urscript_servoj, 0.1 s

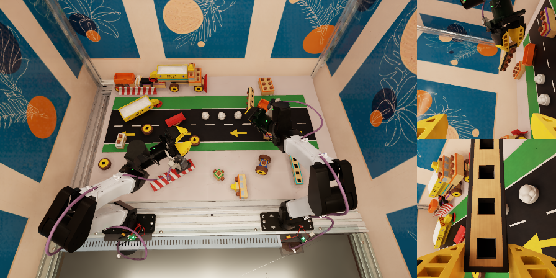R joints 9 81 46 6 -20 52, 399 -185 158, 74 47 -48, -12 -61 -78, 31. L joints -27 66 18 51 34 78, 257 75 219, 49 -87 3, -15 -13 -98, 65. Camera -166 -1 943, 50 -1 -87, -1 -100 0
servoj([0.1569, 1.4198, 0.7964, 0.0983, -0.3539, 0.9052]) # right
rq_move(170) # right
servoj([-0.4688, 1.1572, 0.3122, 0.8907, 0.5894, 1.3528]) # left
rq_move(77) # left

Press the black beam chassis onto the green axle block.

servoj([0.2077, 1.3113, 0.7112, 0.1608, -0.4687, 1.0229]) # right
rq_move(255) # right
servoj([-0.6184, 1.2687, 0.2432, 1.0941, 0.4023, 1.3572]) # left
rq_move(74) # left
